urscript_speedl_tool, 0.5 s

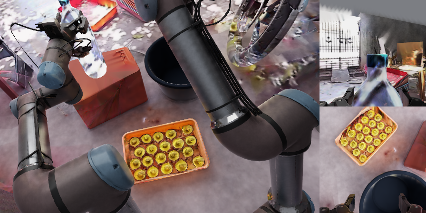R 26 561 637, 0 100 0, -80 0 59, 76. L -377 492 746, -2 0 100, 100 0 2, 78. Camera 1062, -8 84 54, 100 9 0

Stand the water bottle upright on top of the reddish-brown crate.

speedl(in_tool([0.000, 0.000, 0.000, 0.00, 0.00, 0.00]), a=5) # right
rq_move(36) # right
speedl(in_tool([-0.017, 0.002, 0.000, 0.00, 0.00, 0.00]), a=5) # left
rq_move(140) # left
